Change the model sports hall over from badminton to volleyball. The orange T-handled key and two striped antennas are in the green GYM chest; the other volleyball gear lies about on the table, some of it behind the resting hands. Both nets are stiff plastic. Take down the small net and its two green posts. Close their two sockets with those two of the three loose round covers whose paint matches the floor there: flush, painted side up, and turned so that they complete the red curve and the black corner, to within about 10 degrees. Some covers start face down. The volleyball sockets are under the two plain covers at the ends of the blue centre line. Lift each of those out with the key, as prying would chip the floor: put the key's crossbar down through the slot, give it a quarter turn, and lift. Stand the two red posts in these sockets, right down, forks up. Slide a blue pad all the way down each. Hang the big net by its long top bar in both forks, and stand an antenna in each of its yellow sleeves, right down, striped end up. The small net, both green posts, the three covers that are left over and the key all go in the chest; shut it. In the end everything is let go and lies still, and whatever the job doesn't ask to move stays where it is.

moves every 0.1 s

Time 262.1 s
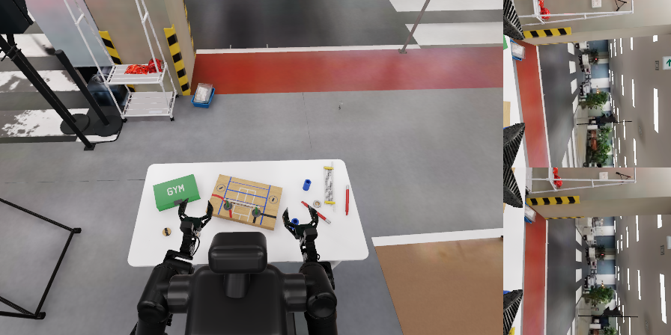C557 R547778385489502599599502511095e555764234 L432782397510498599599505490095e406772248

R497502500497499493500 L495501500498498499500
R495503501494497485500 L490503501495497499500
R493500501494496483500e540490505 L487502501495496499500e490497500
R493500500495497484500e542489508 L486500501495496499500e487496501
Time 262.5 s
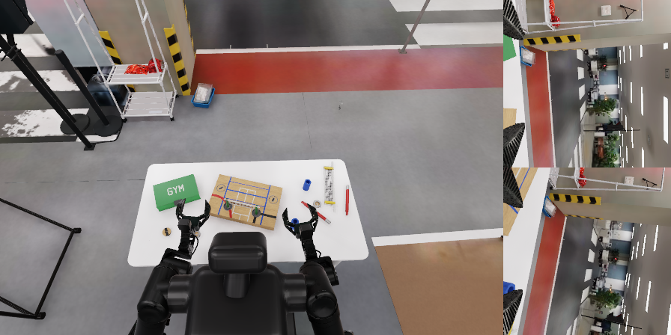C557 R546780385488513598597483514095e564762235 L427783397505504600600503495095e405771248

R489502499494495483500 L489502500495497499500
R490502500493495484500 L488501500495497499500
R491498501495494484500 L487502501495497499500
R491498501495493484500 L486500501495496500500
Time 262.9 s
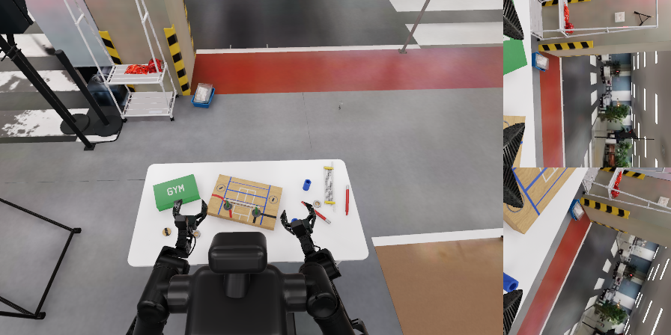C557 R544782385486526595589461524095e575760240 L422785397501513599600501499095e403770248

R491500501494493484500 L487501501495496500500
R491498501495493484500 L488499502496496499500e493499504
R490498501495492485500 L488500502496496499500e493499505
R490499501495492485500 L489500502495497499500
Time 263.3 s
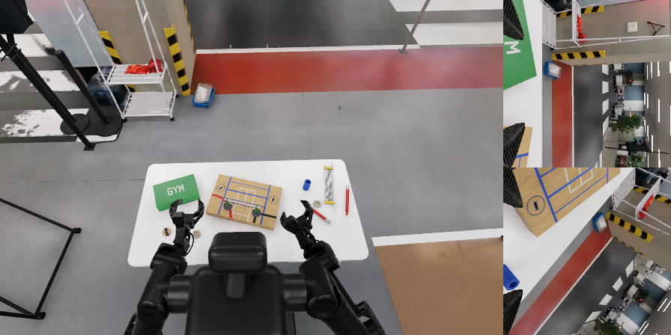C557 R541783385485539591575444536095e586758250 L418786398495520598600500505095e401770250

R492499502495491485500 L489500501495496499500
R491500501495490485500 L488498502496496499500
R492499502495491485500 L489499502496496499500
R491499501495490486500 L488499502496496499500
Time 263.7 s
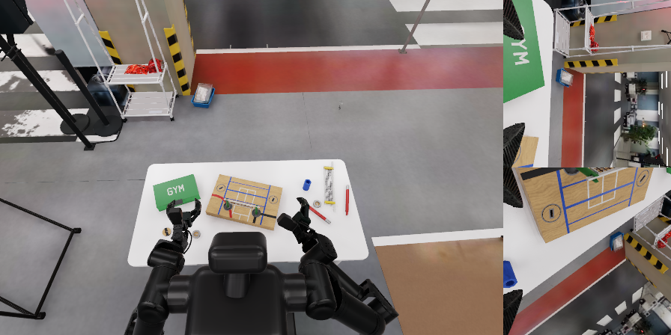C557 R539785385483551584555434551095e597753265 L413787398490528596599499510095e401771252

R491498502496489486500 L490499501495496499500
R493500501495489485500 L489499501495495499500e496502510
R492500501495488486500 L490498502496496499500e496502511
R493498502496488487500 L490499502496497500500
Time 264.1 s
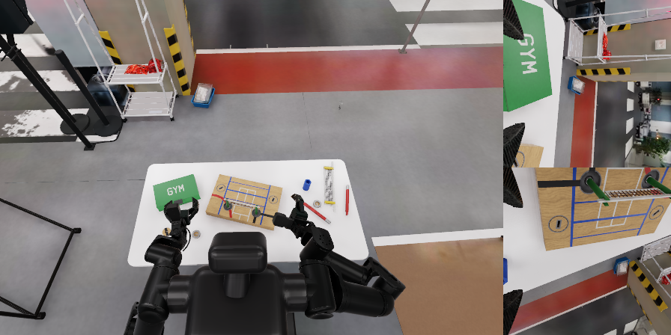C557 R536785385481561577532430564095e605744281 L409788398485536592599499516095e401773256

R495500502495488487500 L490499502496496499500
R496501502495488486500 L491499502496495499500
R497500502496488487500 L491498502496495499500
R496502501495487488500e503485517 L492498502496496499500e499503514
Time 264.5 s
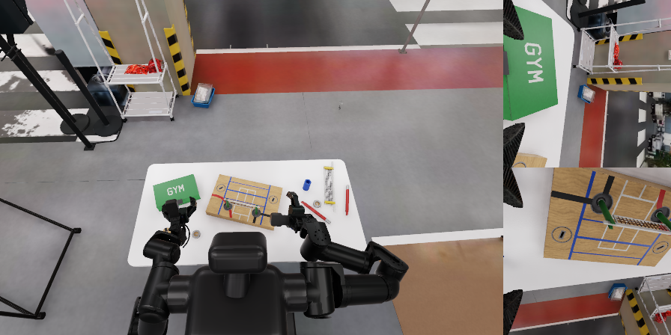C557 R534786385480571568506432573095e608735292 L406789398480542588597499522095e403775261

R497502502495487488500 L492498502496496499500e497502515
R498502502495487488500 L491499502496496500500
R499501502495486489500 L491500502496495499500
R499500503495486489500 L492500502495495499500
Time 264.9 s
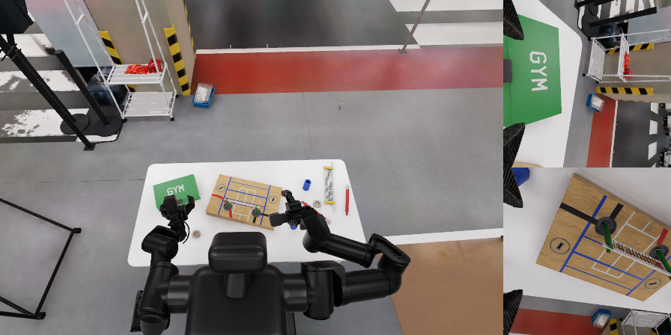C557 R532787385480580557479440577095e609731297 L403790398475549584596500528095e404776267

R500500503495486489500 L492500502495496499500e500502518
R499500503496486490500 L492499502496496499500e498501517
R501500503498493494500 L493500502498497500500
R502500503 L498499502
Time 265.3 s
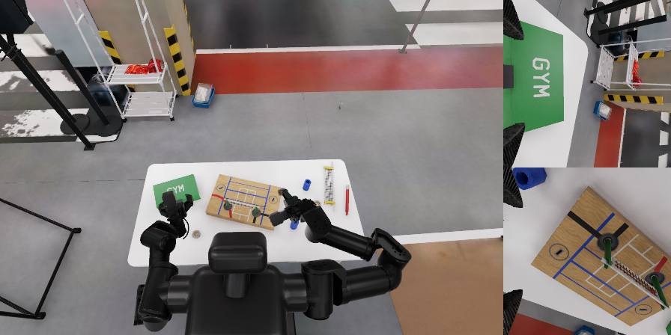C557 R532787385481585550462447576095e609728300 L401790399472553580595500533095e405777272

hold
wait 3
Re502486506
Re504472512
R501497501e504466514
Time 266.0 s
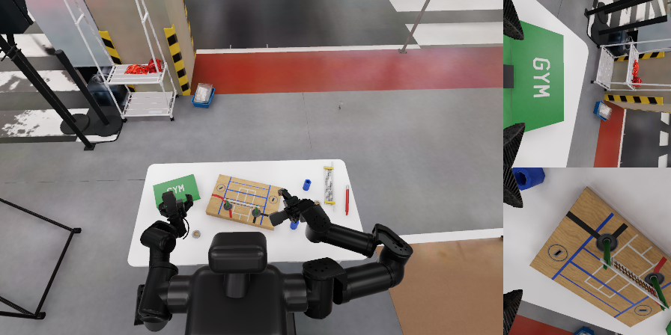C557 R531788385481585549461447576095e610722303 L401790399472553580594500533095e405777272

R501498501e502465514
R504499501e501462513
R507500500e500457512
R507501500e499456512
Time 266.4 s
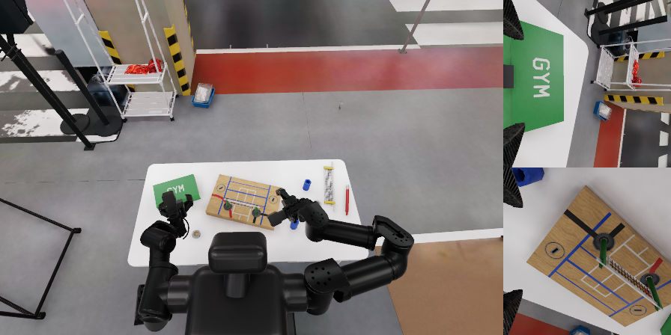C557 R530787385480585549459447574095e609714308 L401790399472553580594500533095e405777272

R509501500500503501500e499463509
R512501500500504500500e500470505
R513501501500504500500
R513501501500504500500
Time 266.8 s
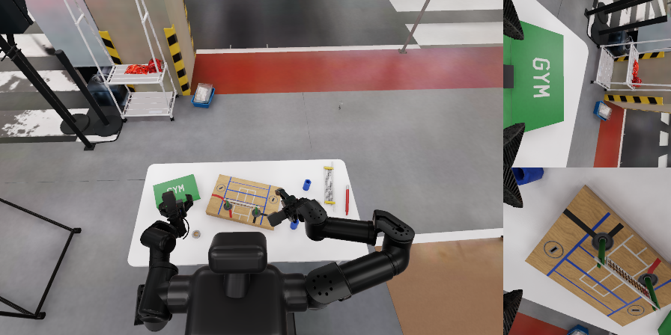C557 R529787385480585549458447574095e609708310 L401790399472553580594500533095e405777272

R511502500499505501500
R511502500499505501500
R511501500500505501500
R511501501500505501500
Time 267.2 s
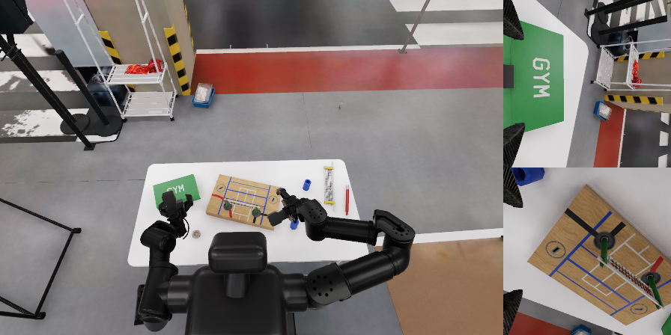C557 R530787386480585550460447575095e609707310 L401790399472553580594500533095e405777272

R508502499
R506501500
R504501500
R502501500
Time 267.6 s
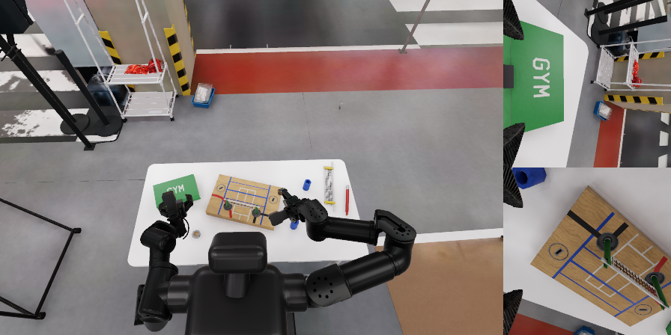C557 R532787386481585550462447576095e609706310 L401790399472553580594500533095e405777272

hold
hold
hold
L496513495500506500466
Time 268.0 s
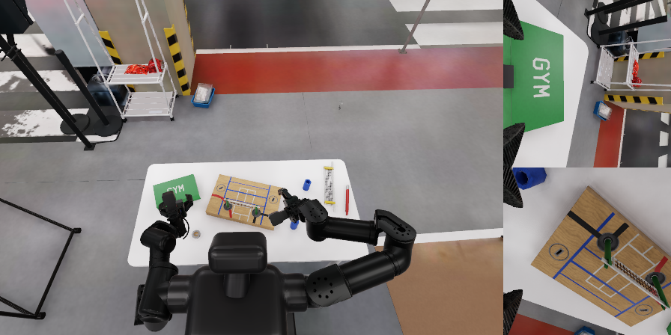C557 R532788386481585550462447576095e609706310 L401790399474552581595499531093e404776270

L492526490500512500466
L488531485499511502470
L490532485499512501460
L492534486500514500461
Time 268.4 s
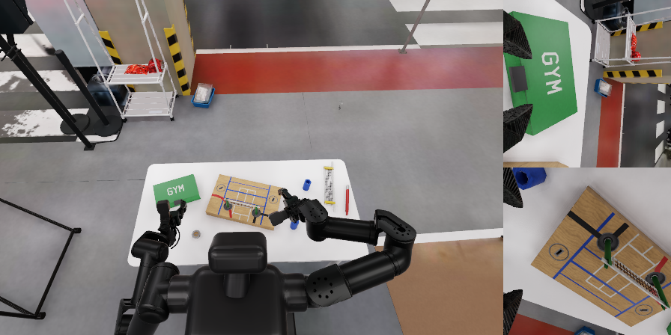C557 R532788386481585550462447576095e609706310 L398800396490550586599498513051e392769259

L489529488499510501470
L493526490499509501464
L496521495501510501474
L496522494500510501483
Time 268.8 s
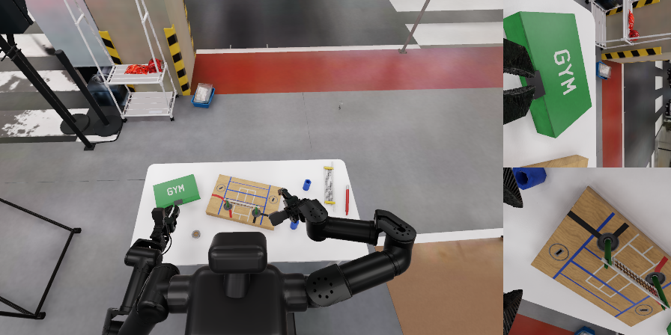C557 R532788386481585550462447576095e609706310 L395809393502549587600499498009e386763253

L498517495499507500495
L498514497500506501494
L500511499501507501495
L501512498500506500500
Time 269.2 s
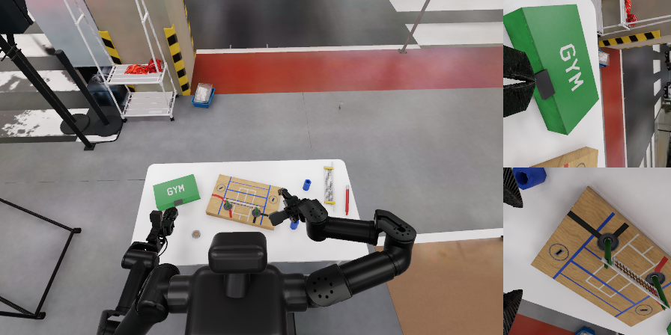C557 R532788386481585550462447576095e609706310 L394813393510547588599500489000e383761253

L500510499500505500500
L501510499500505500500
L501509500500506500500
L501507500500505500500
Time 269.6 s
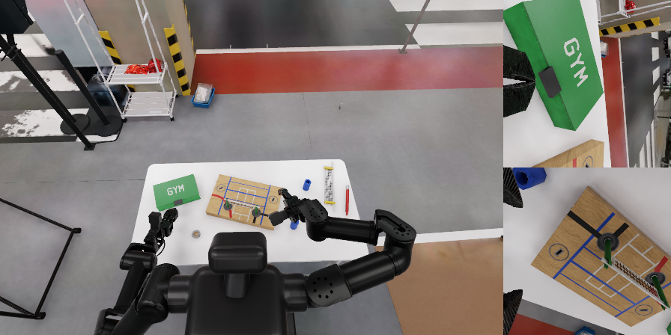C557 R532788386481585550462447576095e609706310 L394817393516547587598500482000e382760254

L500504500
L501502499
L502501499
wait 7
L502508509
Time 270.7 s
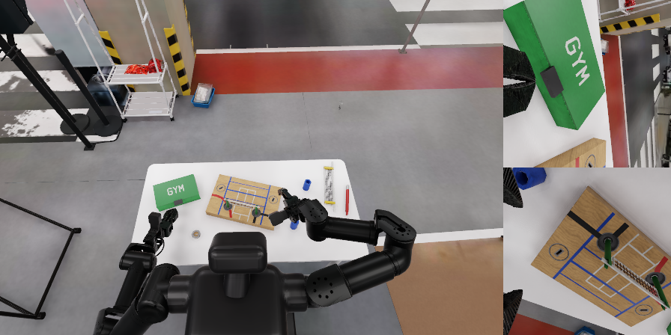C557 R532788386481585550462447576095e609706310 L394818393517547587598500481000e381761255

L504516518
L505513523
L506507525
L504494517
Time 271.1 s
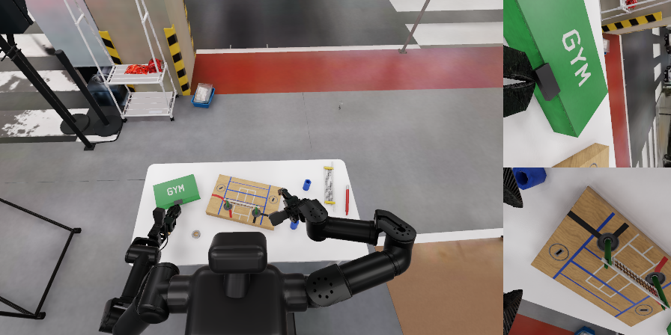C557 R532788386481585550462447576095e609706310 L396823401517548586598500480000e383764263

L502485508500500500500
L500476505499500501500
L499469505
L497459509499500501500
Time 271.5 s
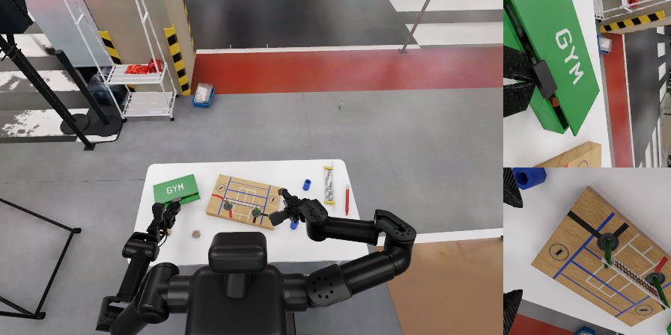C557 R532788386481585550462447576095e609706310 L397815402517551584598499480000e380762265

L496453512497500501500
L493447521497500502500
L492448526497500502500
L489451532498500502500
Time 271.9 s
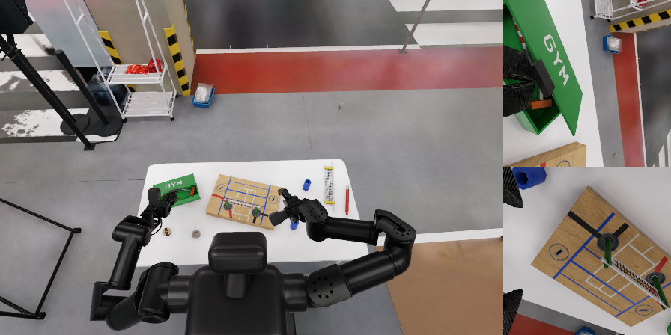C557 R532788386481585550462447576095e609706310 L395799408517558580598499480000e374758276

L488453535498500502500
L487461538497500501500
L486465542497500501500
L486474540497500501500
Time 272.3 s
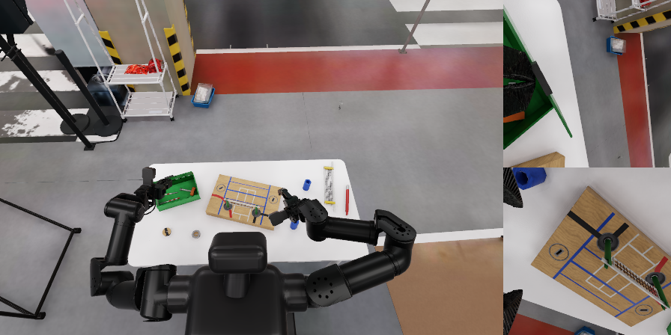C557 R532788386481585550462447576095e609706310 L390787422516564575598499480000e372752295

L487479538497499501500
L490485529
L491488530498500501500
L491494533496500501500
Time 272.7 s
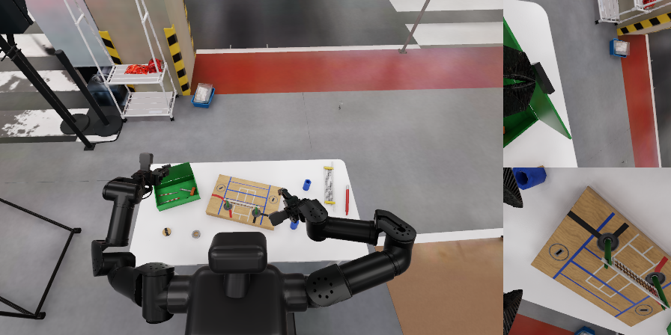C557 R532788386481585550462447576095e609706310 L385783435514568572598500480000e373745310

L492495530497500500500
L494496525498500500500
L494499521
L496499520498500500500
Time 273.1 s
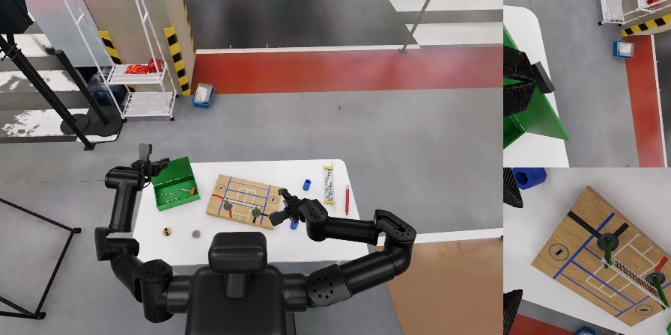C557 R532788386481585550462447576095e609706310 L382783444514570570598500480000e375739319

L498492502498501501514
L500483487499502502506
L501495481496506507511
L505511483492510510507
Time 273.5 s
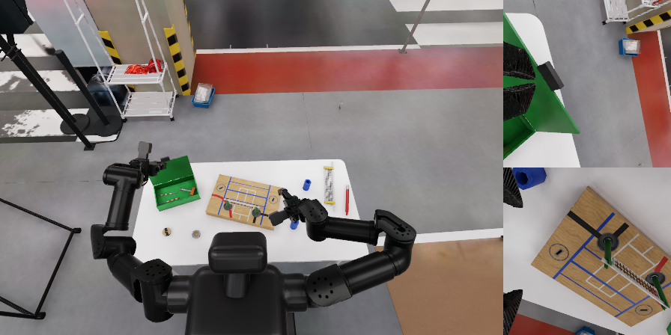C557 R532788386481585550462447576095e609706310 L382782439513575565596505474008e374735320

L510519484490512511517
L508518484491512512514
L508518485491513512521
L509518485490514511515
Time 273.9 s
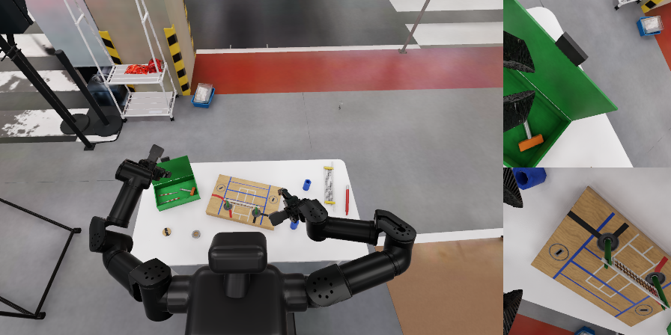C557 R532788386481585550462447576095e609706310 L385790432511585551588515455027e373730322

L508516486490514510521
L506515487491514510515
L505515488491514509520
L506515488490514508514
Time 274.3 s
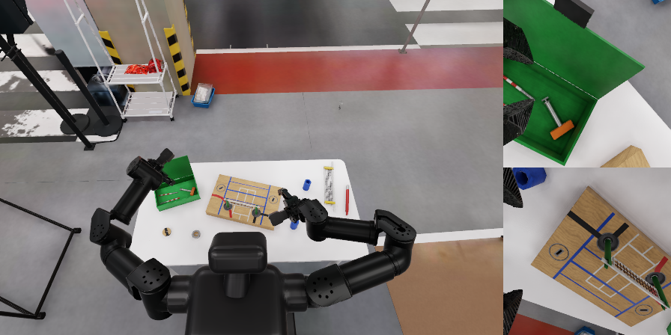C557 R532788386481585550462447576095e609706310 L387797426508593536575518436049e374726325

L506514489490514508518
L508513490490515507512
L506513490489515506514
L505511492490513506510
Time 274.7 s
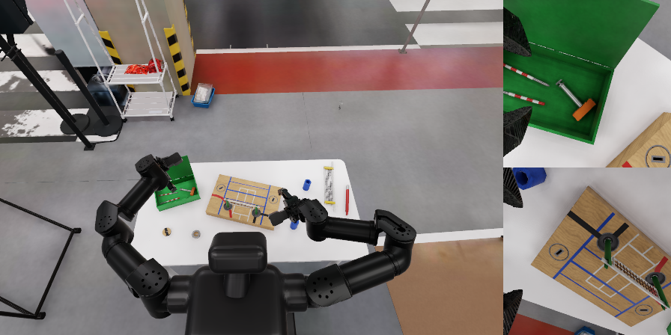C557 R532788386481585550462447576095e609706310 L390803421505598520557513419065e377723330

L503506496495508504507
L504504497495509502500
L503505496493510502500
L503505497494509503500
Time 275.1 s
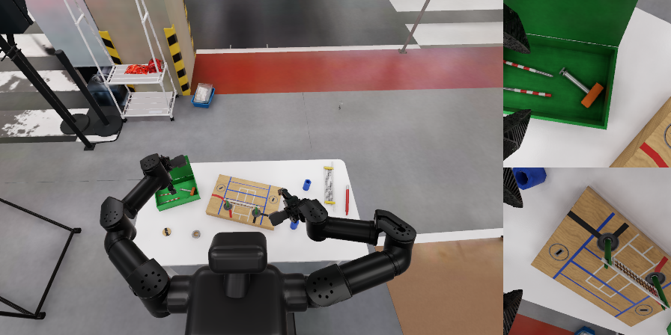C557 R532788386481585550462447576095e609706310 L391806419503599510545508411070e380722333

L503502499497505502500
L502502499497505501500
L503503498495508502500
L503504497494509502500
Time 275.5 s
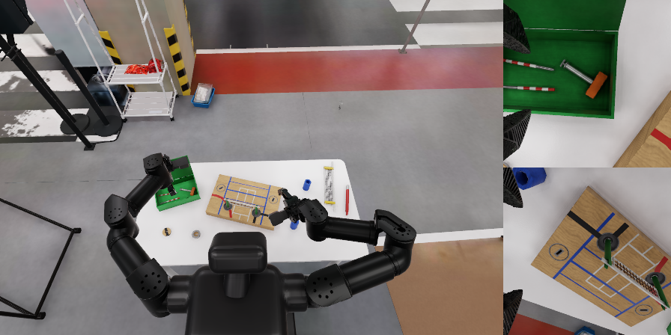C557 R532788386481585550462447576095e609706310 L391807417501600503536502407070e382722335

L504503498495507502500
L501501500498503501500
L503500502
L502499502
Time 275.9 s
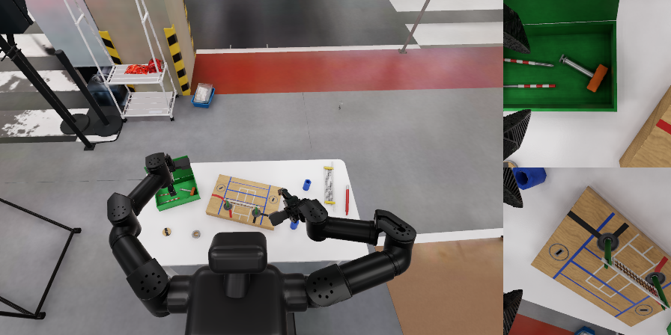C557 R532788386481585550462447576095e609706310 L391808416500600500532500405070e384721336

L502499501
L503499501
L503499501
L502499501
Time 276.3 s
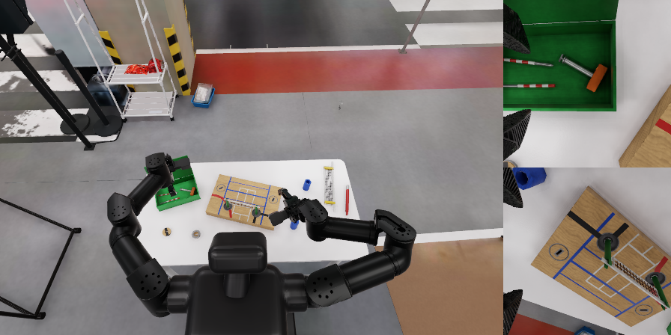C557 R532788386481585550462447576095e609706310 L392808417500600500532500405070e384721336

L501499501
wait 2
Le501485504
Le503471508
L493497501e504473508
L491497502501500503500
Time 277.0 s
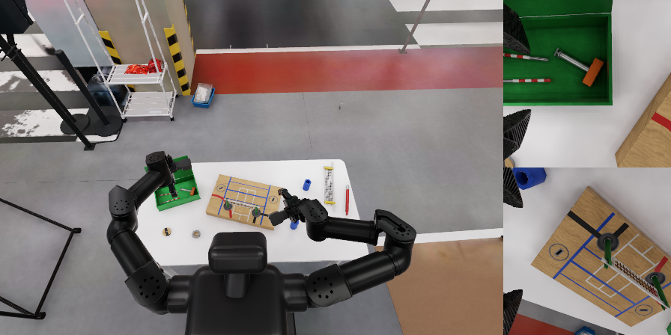C557 R532788386481585550462447576095e609706310 L393809415501600498531498405070e384715338

L493495507503500502500
L497495507
L497495506
L498497503
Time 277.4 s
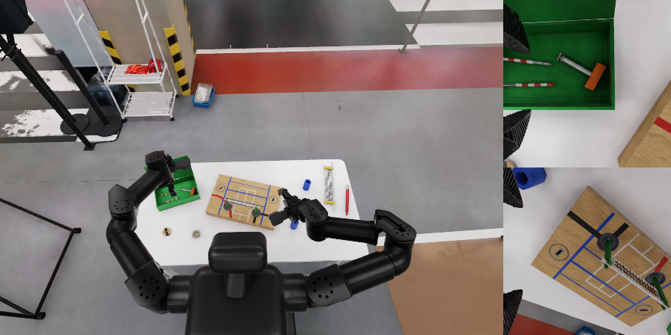C557 R532788386481585550462447576095e609706310 L392808416500600500532500405070e384713338

L499498502
hold
hold
hold
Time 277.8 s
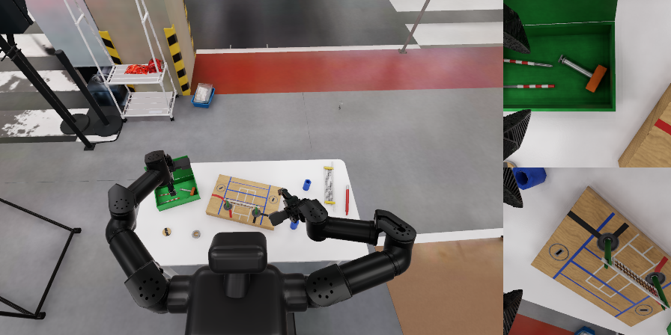C557 R532788386481585550462447576095e609706310 L392808417500600500532500405070e385713339

hold
L511502505500506505495
L520504509500512510495
L528505511500514511490
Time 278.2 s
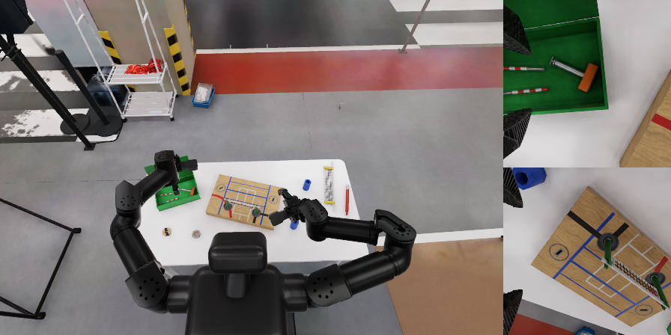C557 R532788386481585550462447576095e609706310 L397809419491600501521503402066e389713341

L524505510500513511492
L514503506500508506494
L510505504499508507493
L508507506499510510494
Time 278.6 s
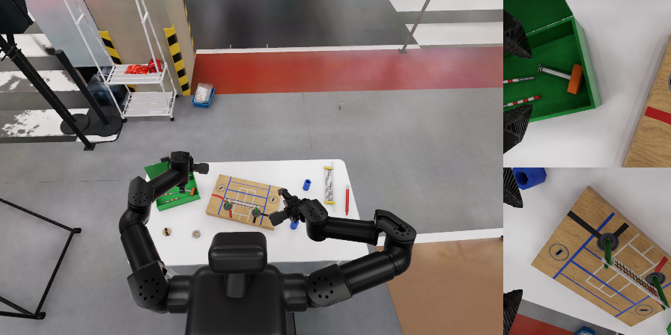C557 R532788386481585550462447576095e609706310 L403811422479598504506505400058e396713345

L511506504499508506500
L504508502499507506500
L500509503499508508500
L506510501498508507500
